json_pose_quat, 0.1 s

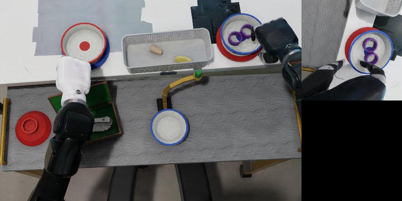R 580 -278 89, 17 7 -98, 93 33 19, 34, tips -3 89 169, -4 146 178, -13 98 123, -34 102 116, -48 104 110. L 505 205 74, 9 41 -91, 97 -23 -1, 34, tips 3 119 133, 1 179 138, 10 127 91, 27 127 89, 49 130 87. Camera 172 20 1004, 28 -1 -96, -4 -100 0
{"right": {"position": [0.580, -0.278, 0.089], "rotation": [0.051, 0.574, 0.813, 0.080], "gripper": 0.034, "thumb": [-0.003, 0.089, 0.169], "index": [-0.004, 0.146, 0.178], "middle": [-0.013, 0.098, 0.123], "ring": [-0.034, 0.102, 0.116], "little": [-0.048, 0.104, 0.110]}, "left": {"position": [0.505, 0.205, 0.074], "rotation": [0.139, -0.767, -0.604, -0.166], "gripper": 0.034, "thumb": [0.003, 0.119, 0.133], "index": [0.001, 0.179, 0.138], "middle": [0.010, 0.127, 0.091], "ring": [0.027, 0.127, 0.089], "little": [0.049, 0.130, 0.087]}}

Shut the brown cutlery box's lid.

{"right": {"gripper": 0.032}, "left": {"position": [0.504, 0.205, 0.067], "rotation": [0.140, -0.768, -0.602, -0.165], "gripper": 0.040}}
